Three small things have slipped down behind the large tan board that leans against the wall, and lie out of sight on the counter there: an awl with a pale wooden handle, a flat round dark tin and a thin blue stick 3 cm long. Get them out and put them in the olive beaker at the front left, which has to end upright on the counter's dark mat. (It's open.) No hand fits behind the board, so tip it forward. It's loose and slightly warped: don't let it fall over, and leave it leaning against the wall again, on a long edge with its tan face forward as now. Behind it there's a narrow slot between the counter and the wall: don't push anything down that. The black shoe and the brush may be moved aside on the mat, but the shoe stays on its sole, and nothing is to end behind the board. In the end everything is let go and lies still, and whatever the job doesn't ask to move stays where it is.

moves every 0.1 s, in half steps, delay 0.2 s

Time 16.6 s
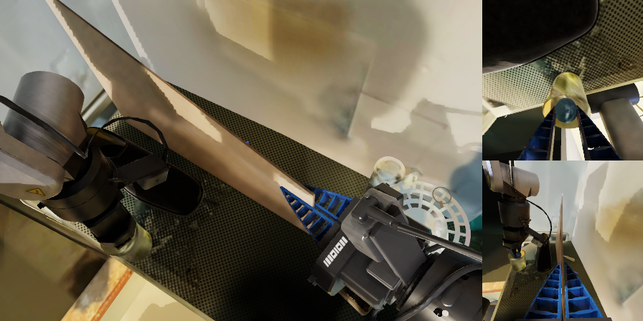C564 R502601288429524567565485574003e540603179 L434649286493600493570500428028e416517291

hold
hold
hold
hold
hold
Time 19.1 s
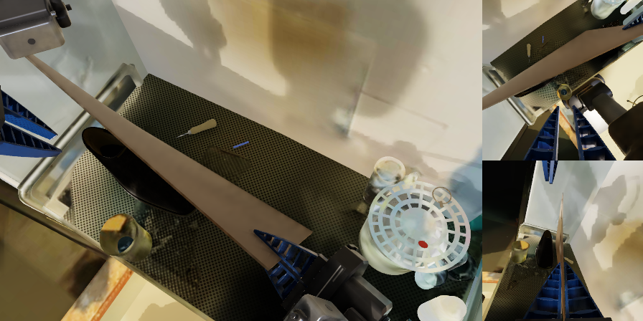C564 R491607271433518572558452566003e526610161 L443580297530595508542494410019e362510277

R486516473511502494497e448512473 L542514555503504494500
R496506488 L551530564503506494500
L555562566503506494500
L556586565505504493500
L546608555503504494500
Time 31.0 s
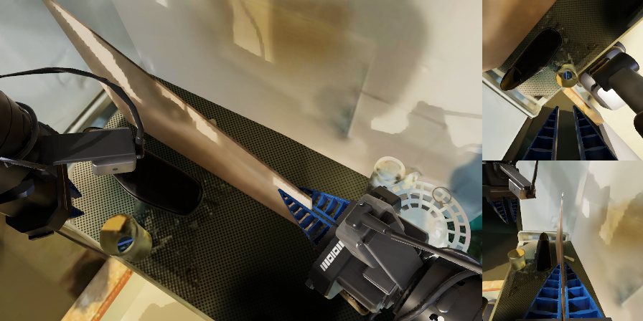C564 R500601286430523568565480574003e535606175 L436602286502600509532508405024e379506283

R453532423532502479497 L536400544512492485506
R452538421532502479497 L542424555511494486500
R463536438526502484497 L537458558509494491500
R473532453520502490497e414518448 L534482557505496493500
R486518473509502495497e448510473 L534506561503496494500
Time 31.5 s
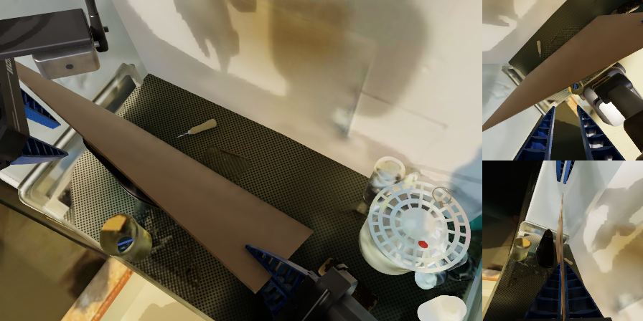C564 R489609269434516573557448563003e520612157 L444579298513597520539513409032e373504277

R494506489 L535518568503496494500e538492508
L534550575502496495500e542498516
L532574585503494494500
L522602577502496495500
L514616567501496493500
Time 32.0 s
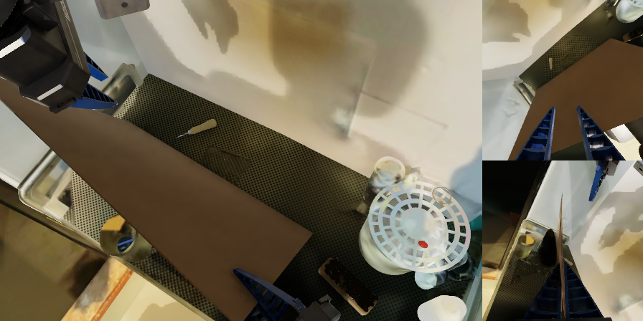C564 R487611265435515574556444561003e511614152 L453585314519595523541514410032e381504280

L503628555499496494500
L499630546498498496500
L499632541498498496500
L500630543499496494500e562544542
L498630544497496495500
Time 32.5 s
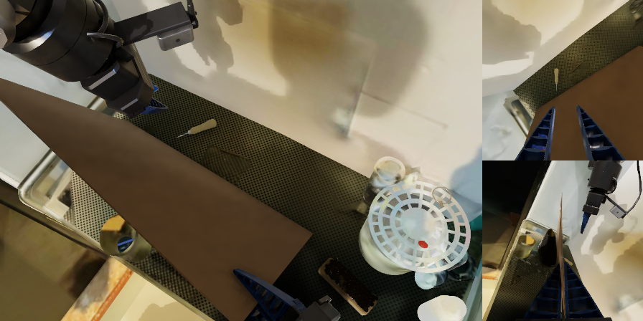C564 R487611265435515574556444561003e511614152 L458617331526593525543512411032e392514293

L495632547498498496500
L498624544500498496500
L497616538
L497584529499498498500
L497560520
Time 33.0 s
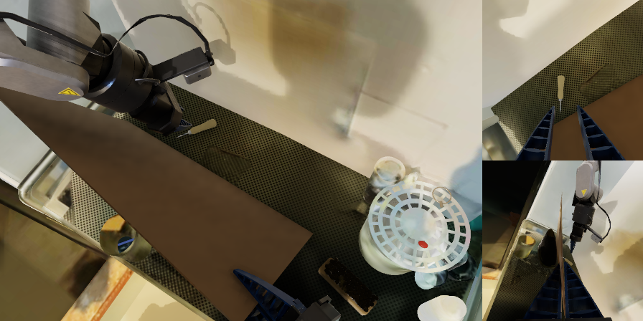C564 R487611265435515574556444561003e511614152 L459646341530592525545509411032e405527302

L501528511
L503508501
L504498500
L503498501
hold
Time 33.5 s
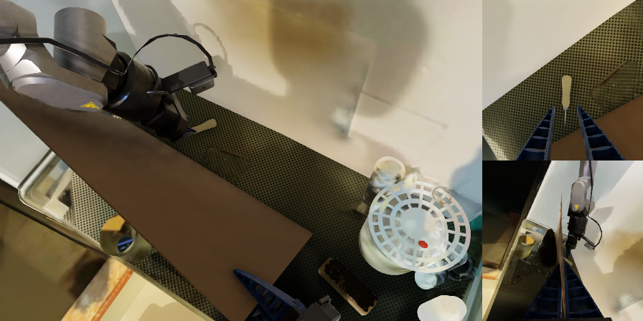C564 R487611265435515574556444561003e511614152 L458656344530592525546509412032e409536306

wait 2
L505510504
L505520506
L505528504
L506528503
L506526503
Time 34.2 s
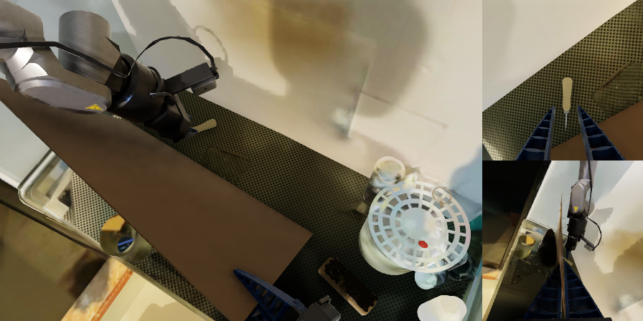C564 R487611265435515574556444561003e511614152 L459659345530592525546509412032e410538306

L506524503
L505514502501500497467
L504506498501500497467
L498500501501500502480e495502503
L500500500501500502484e487504505
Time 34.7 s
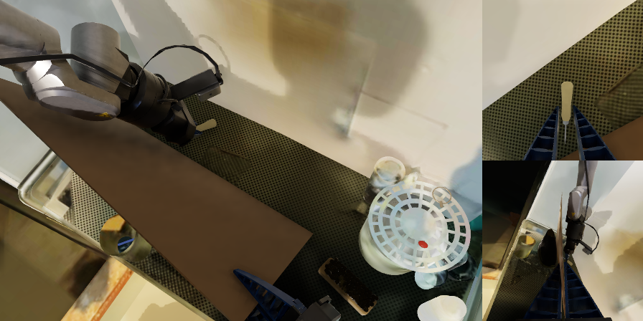C564 R487611265435515574556444561003e511614152 L460663346532591525546509412016e412542307

L502500499500500500484
L499502498498500501485
L499502498
Le510496497
Le513494495
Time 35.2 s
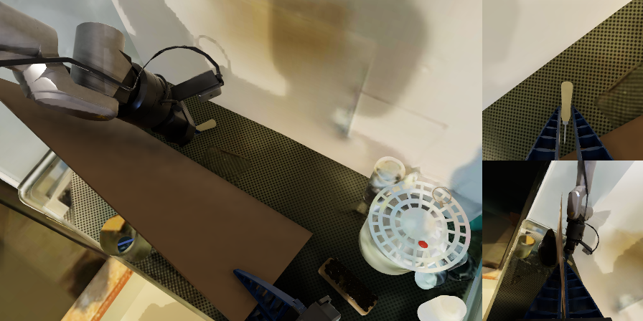C564 R487611265435515574556444561003e511614152 L460663346531592525546509412016e410543308

hold
hold
hold
L496480497
L491462496
L488426486
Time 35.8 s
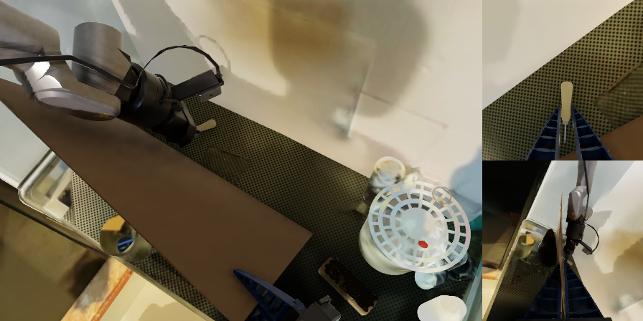C564 R487611265435515574556444561003e511614152 L460662345530592525546509412016e409539306

L485400476
L494378467500500504490
L499370460498500510490e438426467
L510366454497500508490e446434460
L507368453497500508490
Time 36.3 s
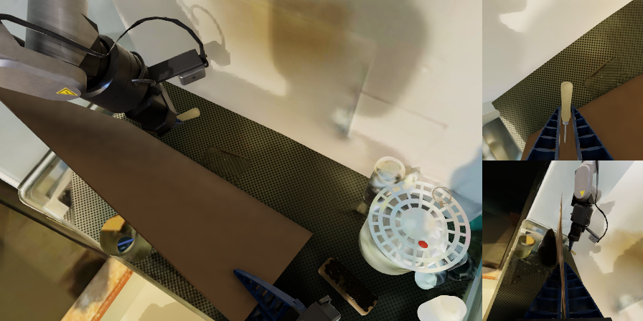C564 R487611265435515574556444561003e511614152 L455638338525594524546511412016e400524301

L506368452500500509490
L509366452500500509490
L506368452497502508490
L505368453497502508490
L497374443498500510490
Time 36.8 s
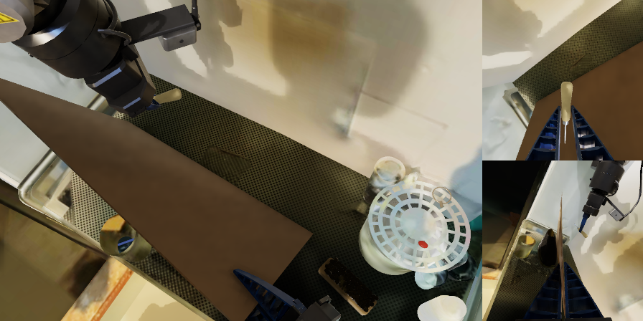C564 R487611265435515574556444561003e511614152 L455605326515597521545513412016e391510290

L493380434498500510490e497456443
R505494506499500503497 L477402422496500513490e495460442
R509490513494500505497 L466420416494500514490
R524476537483500511497 L466454425495500512490
R537464555474500516497 L471476436497502506490
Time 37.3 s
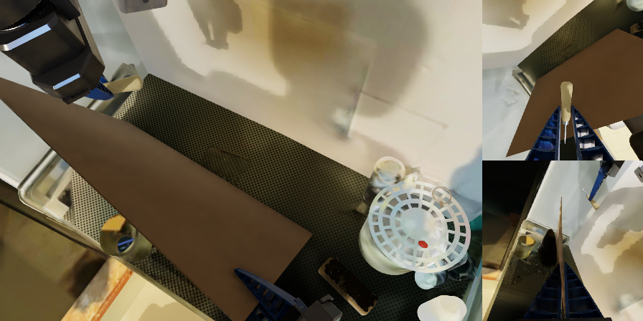C564 R488610266434515574558447562004e516613156 L450579307502599516544514411016e388501278

R546464571471500517497 L464498440493502508490e486484464
R551466577467500519497 L463510438492500511490e492482463
R554474582468498521497 L459538442488498520490
R555480584468498521497 L457562443483500524490
R554490587465500520497 L458598459478500532490
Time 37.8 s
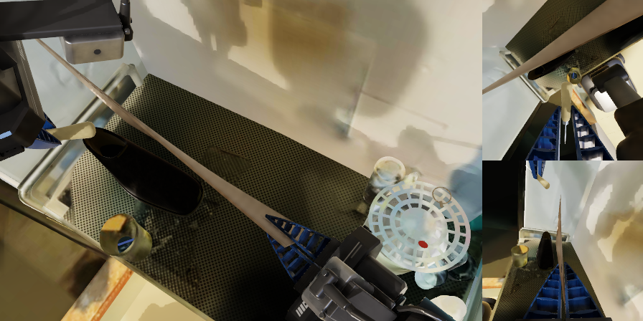C564 R499602283430522568565479573004e534607174 L441580291493599509543511410016e389499272

R554496587465500520497 L467620472475500535490e598520537
R549504578467500519497 L473634487474498536490e622542556
R542510568471500517497 L479634499474498536490
R525510543480498510497 L483626502475498533490
R512506523491498505497 L485620501477498530490
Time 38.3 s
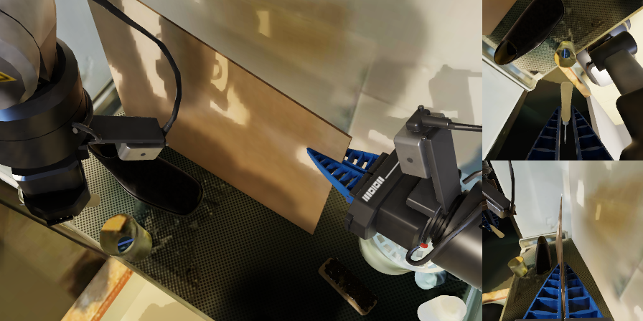C564 R513601303426527561566514574003e543598197 L434609286464593489540505409016e407507282

R502504508 L489590501484498522490e535614585
R499504503e511484494 L495562494488498515490
R497504499e510486493 L501530493492500506490
R497504499 L500510496
R497502499
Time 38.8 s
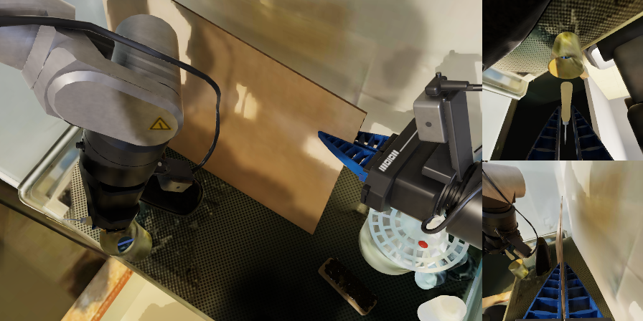C564 R514601305425527560565518574003e545594204 L431629286449583478541501409016e421527297

R498502501
R498504501
R497504499
R497502499
R497502499
R498504501
R498504501
R497502499
R497502499
R497504499
R498504501
R498502501
R497502499
R497502499
R497502499
R497504499
R498504501
R498502501
R497502499
R496502500
R497504499
R497504499
R500504504498500501497 L500516500
R502504508496500502497 L500530500
R503506510495500503497 L501542497
R503506510 L503548496
R502504508496500502497e506482508 L500552496
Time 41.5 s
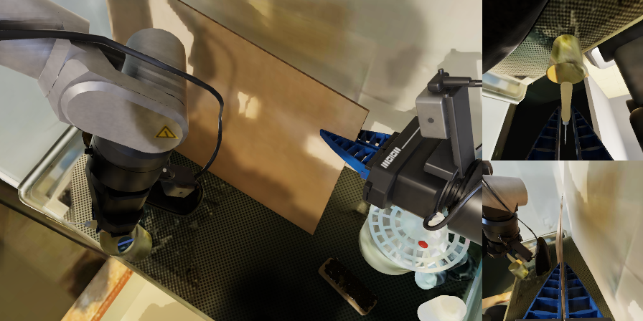C564 R515602307425528560565520573003e545592205 L431634286449583478540501408016e421534300

R501504506496498502497e509480504 L500550496
R500506504 L500544496
R497504504497500499497 L500538496
R496504502497500499527 L500522496498498501515
R496504502499498498527 L500506496498498501515
